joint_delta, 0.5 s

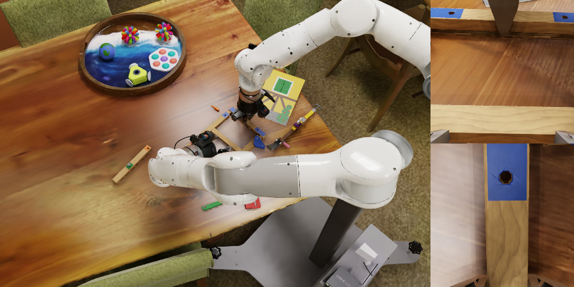R joints 10 -98 -51 -61 15 -30 46, 453 45 16, 0 0 -100, 2 100 0, 19. L joints 15 -49 42 -44 -82 -39 -67, 450 176 18, 2 -85 -53, -100 -3 1, 56. Camera -33 693 1204, 36 -36 -86, -71 -70 0

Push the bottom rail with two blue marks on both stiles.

R500498500501485490489481 L500500500500500500500501
